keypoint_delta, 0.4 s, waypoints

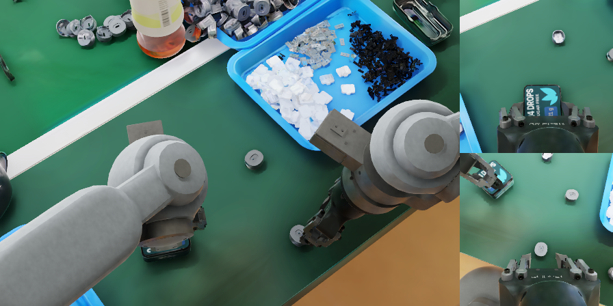R 111 909 447, -26 95 17, 55 0 84, 44. L -92 925 448, -6 95 30, 98 0 20, 67. Camera 954, 0 85 53, 100 0 0

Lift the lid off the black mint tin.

R500500500503500504498500496 L489484506494500500506500503
